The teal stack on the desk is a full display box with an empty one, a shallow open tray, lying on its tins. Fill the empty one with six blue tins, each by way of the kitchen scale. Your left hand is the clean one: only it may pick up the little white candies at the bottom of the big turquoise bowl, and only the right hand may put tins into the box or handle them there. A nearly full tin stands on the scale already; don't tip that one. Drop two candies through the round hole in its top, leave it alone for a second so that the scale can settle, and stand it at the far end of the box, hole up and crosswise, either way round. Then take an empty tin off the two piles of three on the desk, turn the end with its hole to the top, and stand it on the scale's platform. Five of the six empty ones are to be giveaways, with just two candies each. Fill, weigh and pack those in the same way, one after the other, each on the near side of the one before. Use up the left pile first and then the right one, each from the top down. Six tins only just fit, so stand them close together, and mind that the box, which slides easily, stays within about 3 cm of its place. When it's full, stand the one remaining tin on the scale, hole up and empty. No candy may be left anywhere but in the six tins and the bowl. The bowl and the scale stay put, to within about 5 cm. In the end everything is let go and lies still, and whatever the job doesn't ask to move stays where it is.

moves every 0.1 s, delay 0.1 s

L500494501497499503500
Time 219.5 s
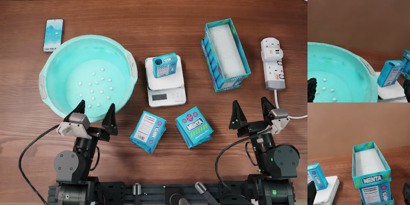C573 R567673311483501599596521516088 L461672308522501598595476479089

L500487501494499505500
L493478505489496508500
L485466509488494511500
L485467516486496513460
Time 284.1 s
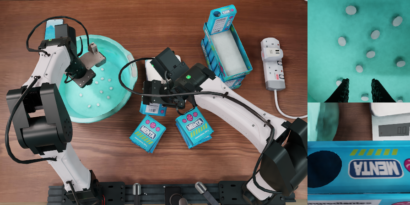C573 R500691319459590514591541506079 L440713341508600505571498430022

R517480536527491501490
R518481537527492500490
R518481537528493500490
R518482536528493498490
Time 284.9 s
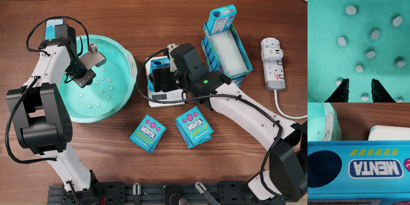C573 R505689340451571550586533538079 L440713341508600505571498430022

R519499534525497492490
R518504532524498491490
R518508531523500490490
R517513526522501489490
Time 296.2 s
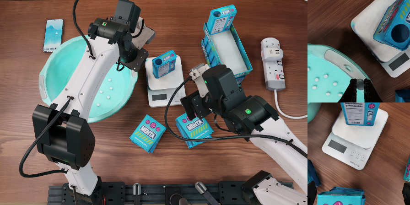C573 R529680318468580550584500554087 L489683345517596522583498444007

L531480515509491497495
L523489510506492498495
L518497507504493499495
L516502504503494500495
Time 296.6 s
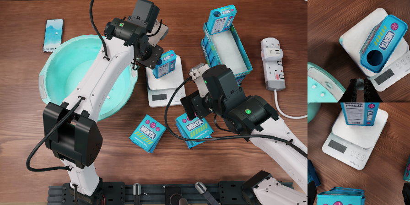C573 R529680318468580550584500554087 L498682347519595527586498448007

L514503502502495500495
L511503500501495500495
L508504499501496501495
L506506500501497502495
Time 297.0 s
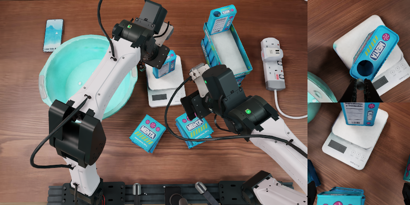C573 R529680318468580550584500554087 L502684348520594528587497451007

L505507500501498502495
L505508501501498502495
L504509501501498502495
L504506500
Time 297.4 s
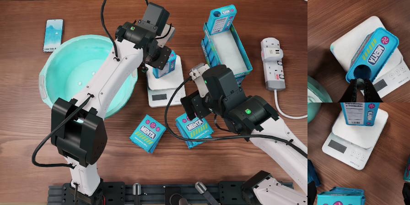C573 R529680318468580550584500554087 L503686348520594529587497451007

L502503499
L502500499
L502499500
L502499500
L502499500
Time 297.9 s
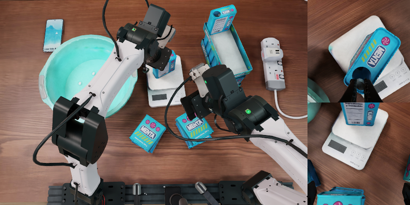C573 R529680318468580550584500554087 L503687348519594528588497452007

L502499500
hold
hold
hold
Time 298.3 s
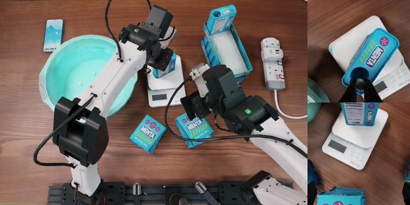C573 R529680318468580550584500554087 L503687348517594529588499453007

hold
hold
hold
L500499500500500500517
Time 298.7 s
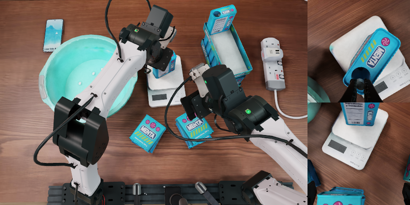C573 R529680318468580550584500554087 L503687348517594530588499453007

L500499500500500500517
L500499500500500500512
hold
hold
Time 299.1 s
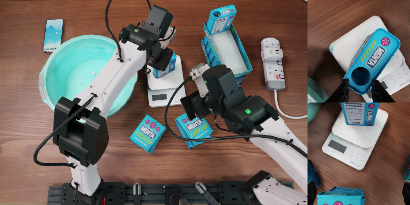C573 R529680318468580550584500554087 L503687348517594530588499453022

hold
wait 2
L496488503500502499500
L492478506500505497500
L482468505501510497500
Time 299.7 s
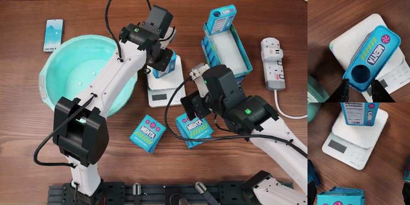C573 R529680318468580550584500554087 L503686347516595528588499452022

L473463503503515498500
L464479498502517499500
L464489496502519499500
L463497491500519500500
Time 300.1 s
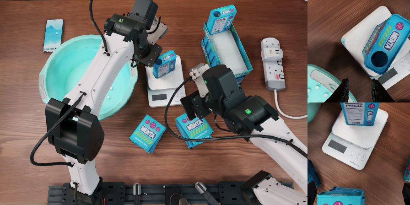C573 R529680318468580550584500554087 L492682349519595524582498442022

L473500489500516500500
L472503492501517500500
L468502497504518499500
L466499501506518498500
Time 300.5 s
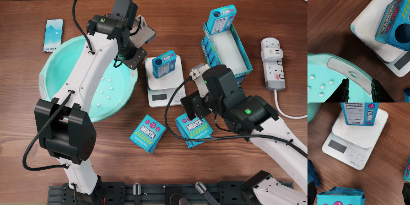C573 R529680318468580550584500554087 L480687348519596519572499431022

L466504499504518499500
L469510496502518499500
L469516494500518499500
L477513495500515499500
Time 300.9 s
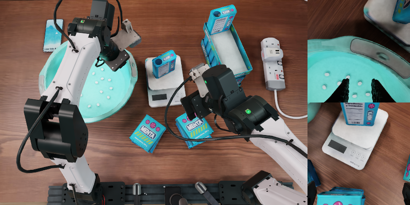C573 R529680318468580550584500554087 L470691348520597516563500422022

L476516495500516499500
L473522495499517499500
L469526494498518499500
L471531494498520500500
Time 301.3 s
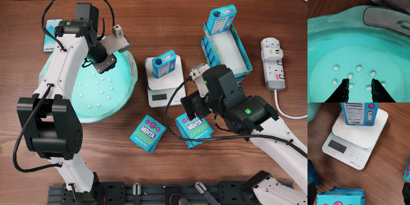C573 R529680318468580550584500554087 L460696347520597513553500415022

L478530495499521499500
L484529494499520499500
L490521494499516498500
L493518494499512499500
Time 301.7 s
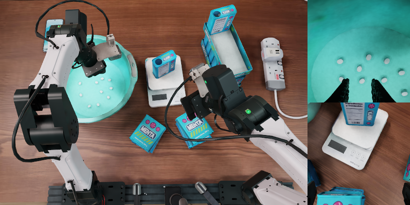C573 R529680318468580550584500554087 L453704347520598507537499407022

L495516496499509499500
L494517495499507500500
L493516495498506500500
L492514494498505501500
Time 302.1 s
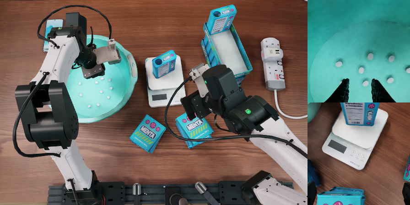C573 R529680318468580550584500554087 L452708347519598506529500404022

L493512495498504501500
L494511496
L495513496
L495513497
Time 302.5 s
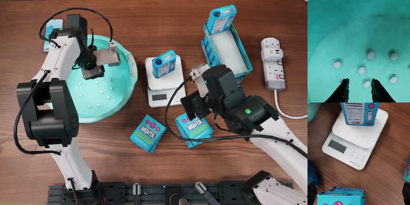C573 R529680318468580550584500554087 L452710347518598505527500404022

L496511495
L496508495
L496506495
L496505495
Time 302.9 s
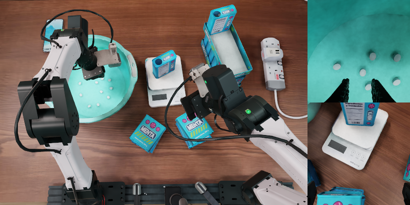C573 R529680318468580550584500554087 L452712347518598505527500404022

L496505495
L496505495
L497504496
L499502498
hold
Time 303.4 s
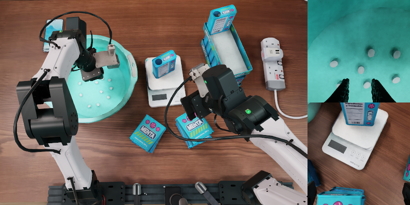C573 R529680318468580550584500554087 L450713346518598504527499404022

hold
hold
L501507500
L501512499
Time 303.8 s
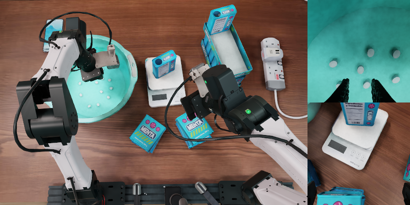C573 R529680318468580550584500554087 L450713346518598504527499404022

L501513498
L501511498
L500509500
L500508500
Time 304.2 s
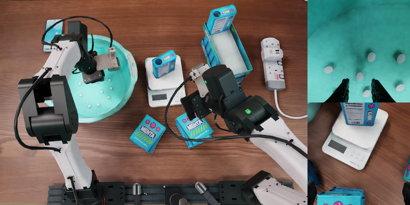C573 R529680318468580550584500554087 L450718346519598504527499404022

L500508500
L500508500
L500508500
L501506499
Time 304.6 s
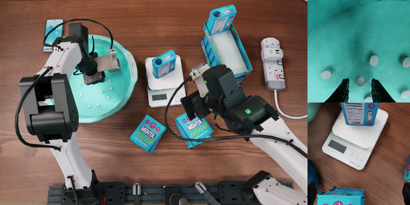C573 R529680318468580550584500554087 L450721346519598504527499404022

L501503499
hold
hold
hold
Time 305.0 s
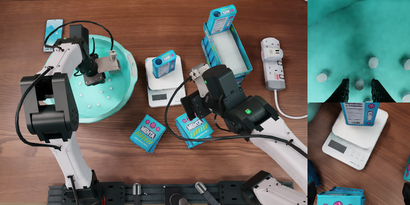C573 R529680318468580550584500554087 L450722346519598503527498404022

L500499501501499499478
L500499501501499499478
L500499500500499500494
L500499500500500500494
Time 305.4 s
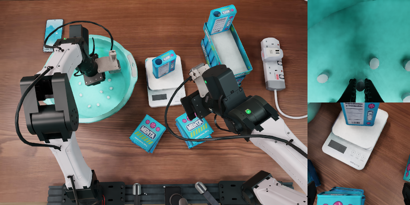C573 R529680318468580550584500554087 L450722346519598504527498404008

L500499500500500500494
L504483506503500501494
L508468512505500502494
L508456510505499502494
L507445510506498502494
L514432510507496503494
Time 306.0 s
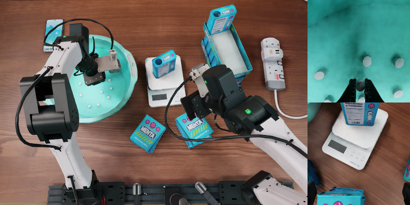C573 R529680318468580550584500554087 L452716344520598500528495404008

L521424511508493503494
L533424512508492503493
L540426512508490502494
L542442510507490502493
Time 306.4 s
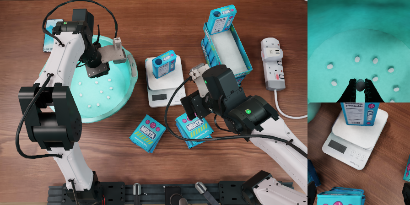C573 R529680318468580550584500554087 L461697344519598501532495405008

L542455509505490502493
L536465506503490503494
L536468507504491502494
L536473507503491502494
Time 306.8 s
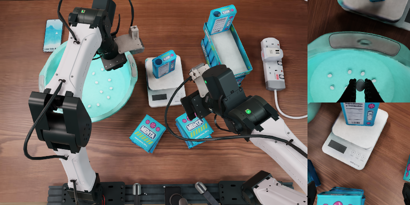C573 R529680318468580550584500554087 L475686345518598504538497408008

L539477506502491502494
L527484506502493502494
L529487506503492502493
L532488505502492502493
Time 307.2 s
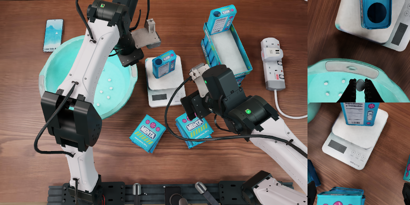C573 R529680318468580550584500554087 L487681345517598505544497410008

L540487505502492502493
L532489504502494502494
L525496509504493501493
L519500513505492500493
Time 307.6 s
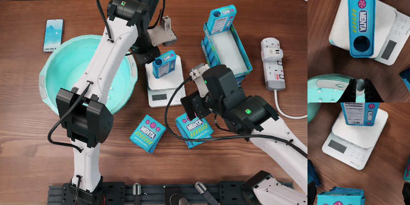C573 R529680318468580550584500554087 L497681346517598505548496413008

L519502515506493500493
L518500512505495500494
L513501508504497501493
L508501507503498501493
